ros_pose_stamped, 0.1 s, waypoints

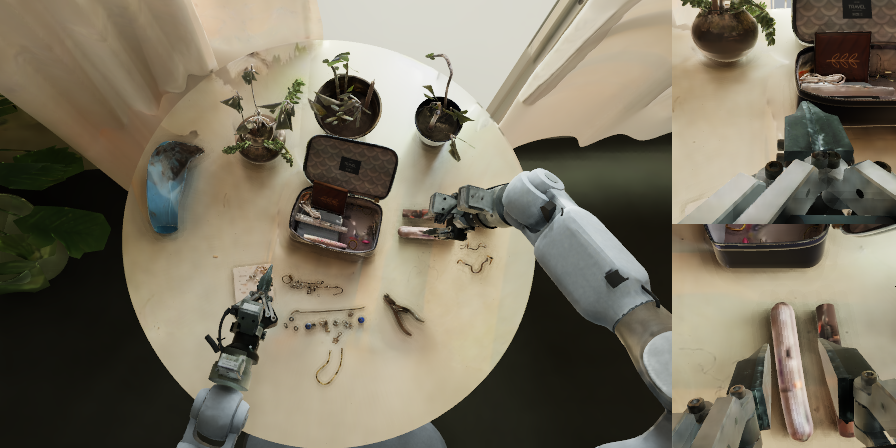R 554 -76 86, -2 46 -89, 100 6 0, 33. L 416 225 98, 95 -12 -27, -13 -99 -1, 0. Camera 269 71 1353, 20 3 -98, 15 -99 0
right_pose: {position: {x: 0.5540, y: -0.0755, z: 0.0861}, orientation: {x: -0.666, y: -0.706, z: -0.165, w: 0.173}}
right_gripper: {position: 0.0327}
left_pose: {position: {x: 0.4164, y: 0.2253, z: 0.0977}, orientation: {x: 0.796, y: -0.052, z: 0.602, w: 0.035}}
left_gripper: {position: 0.0000}

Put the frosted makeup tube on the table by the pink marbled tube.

right_pose: {position: {x: 0.5466, y: -0.0335, z: 0.0990}, orientation: {x: -0.657, y: -0.714, z: -0.166, w: 0.177}}
right_gripper: {position: 0.0334}
left_pose: {position: {x: 0.4165, y: 0.2250, z: 0.0973}, orientation: {x: 0.797, y: -0.051, z: 0.601, w: 0.034}}
